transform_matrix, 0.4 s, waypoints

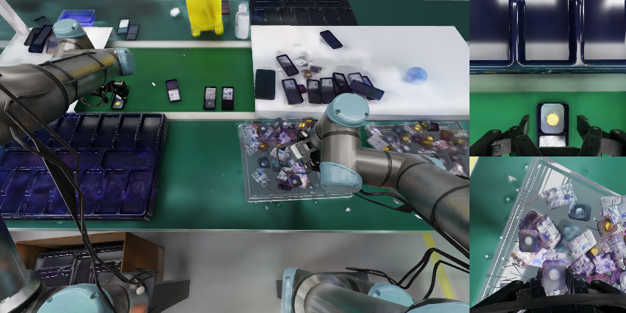R 411 -236 78, 15 -1 -99, 90 42 13, 37. L 711 483 16, 0 0 -100, 1 100 0, 73. Camera 75 2 741, 46 -1 -89, 0 -100 1
right matrix: -0.412 0.899 0.146 0.411 0.908 0.418 -0.014 -0.236 -0.074 0.127 -0.989 0.078; gripper: 0.037
left matrix: -1.000 0.011 -0.002 0.711 0.011 1.000 0.003 0.483 0.002 0.003 -1.000 0.016; gripper: 0.073

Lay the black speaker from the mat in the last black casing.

right matrix: -0.776 0.624 0.089 0.526 0.627 0.779 0.013 -0.110 -0.061 0.066 -0.996 0.082; gripper: 0.000
left matrix: -1.000 0.011 -0.001 0.709 0.011 1.000 0.004 0.483 0.001 0.003 -1.000 0.056; gripper: 0.088
